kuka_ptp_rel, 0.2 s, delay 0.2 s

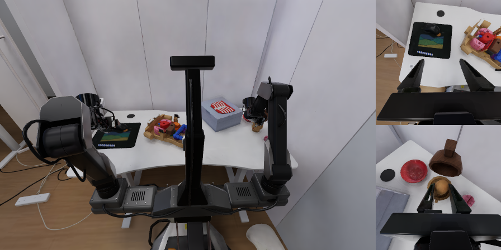R joints -2 121 -50 -31 -38 32, 436 -450 90, 51 -63 -58, -77 -64 2, 31. L joints 21 59 -25 1 -11 6, 235 381 224, 75 11 -66, 15 -99 1, 81. Camera -367 25 673, 79 -2 -61, -3 -100 0

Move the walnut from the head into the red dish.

R: PTP_REL {A1 2.92, A2 3.90, A3 -18.94, A4 24.87, A5 -2.11, A6 -0.15}
R: GRIP(20.4)
L: GRIP(82.3)
